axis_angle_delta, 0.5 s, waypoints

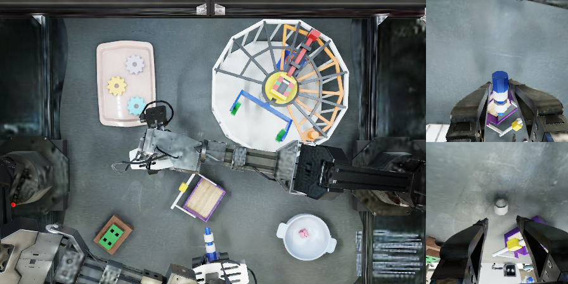R 29 100 52, -27 -4 -96, 19 -98 -1, 37. L -186 -4 101, 0 1 -100, -17 99 1, 21. Camera 113 0 897, -3 -1 -100, 0 -100 1

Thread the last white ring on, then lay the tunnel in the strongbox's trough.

right position: 0.1 0.1 -1.2; rotation: -0.05 -0.07 1.00 0.5; gripper: 3.8
left rotation: -0.90 -0.07 0.42 0.1; gripper: 0.0
